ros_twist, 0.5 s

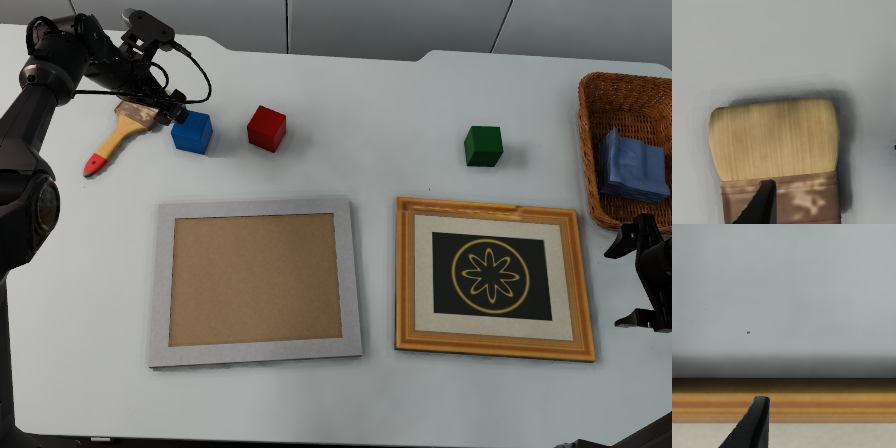R 274 -463 66, 0 16 -99, -100 5 1, 99. L 571 243 77, 30 -21 -93, -57 -82 0, 99. Camera 3 1 852, 42 -5 -91, 0 -100 6

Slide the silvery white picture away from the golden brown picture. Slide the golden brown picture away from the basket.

right_twist: {linear: {x: 0.000, y: 0.000, z: 0.000}, angular: {x: 0.00, y: 0.00, z: 0.00}}
right_gripper: {position: 0.100}
left_twist: {linear: {x: -0.133, y: -0.273, z: 0.008}, angular: {x: 0.12, y: 0.13, z: -0.56}}
left_gripper: {position: 0.100}
